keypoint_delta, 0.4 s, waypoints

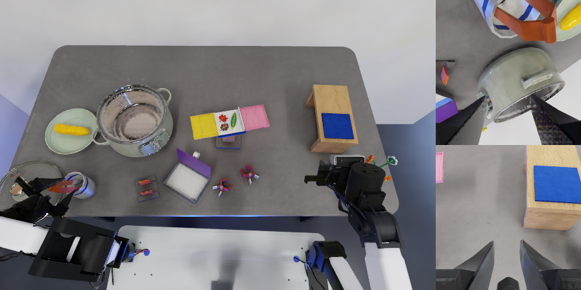R 306 654 238, 0 64 77, 100 0 0, 24. L -421 678 179, 25 67 70, -66 -41 63, 42. Camera 855, 0 91 41, 100 0 0

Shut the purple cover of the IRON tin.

R500500500495500500504500500 L560487523530488504478522484
